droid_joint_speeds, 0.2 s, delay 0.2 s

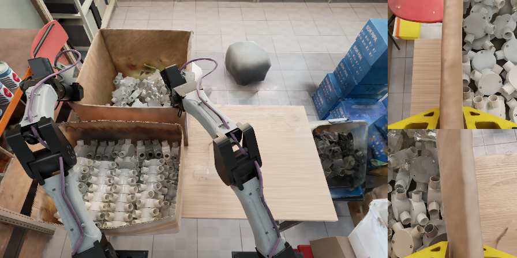R joints 30 144 130 -44 22 29, 556 23 300, 62 -6 -78, -9 -100 1, 12. L joints 25 142 127 -38 15 20, 581 452 307, 63 1 -77, 0 -100 -1, 12. Camera -15 -10 993, 53 0 -85, 1 -100 0

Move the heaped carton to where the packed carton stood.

[0.00, 0.01, 0.24, -0.18, 0.03, -0.03, 1.00, 0.01, -0.01, 0.22, -0.19, 0.03, -0.02, 1.00]
